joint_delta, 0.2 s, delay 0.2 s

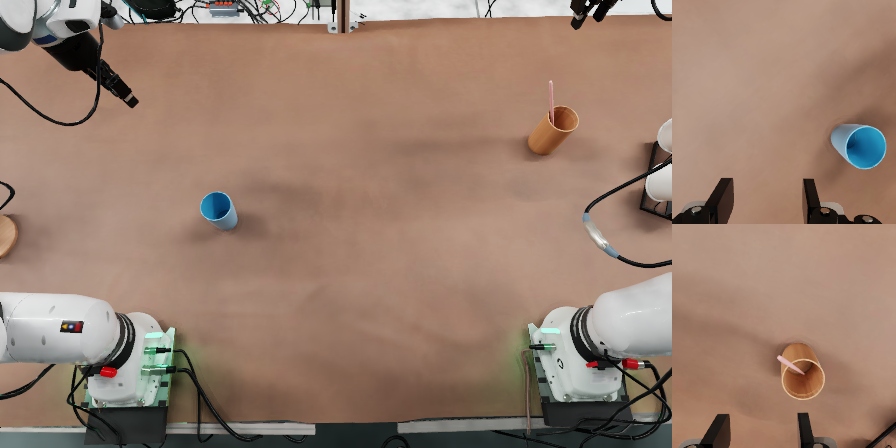R joints 2 9 3 -90 -2 95 -15, 595 -490 396, -6 -4 -100, 35 -94 2, 47. L joints -3 -16 -1 -127 -10 111 39, 464 459 348, -2 -17 -99, -63 -76 15, 48. Camera -76 22 1048, 34 1 -94, -1 -100 -1

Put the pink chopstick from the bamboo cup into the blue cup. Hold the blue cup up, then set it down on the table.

R514565511539448475414491 L453452542367413598751491
